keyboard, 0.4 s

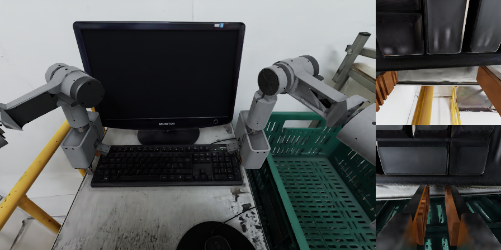R 169 457 349, 2 99 11, -1 -11 99, 12. L -296 460 344, -12 99 0, 3 1 -100, 64. Base. Camera 482, 0 66 75, 100 1 0

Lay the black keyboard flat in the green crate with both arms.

R> d5 r39 s3 e1 l1 x1 L> a3 r40 s4 j1 x2 B 0 0 0.3
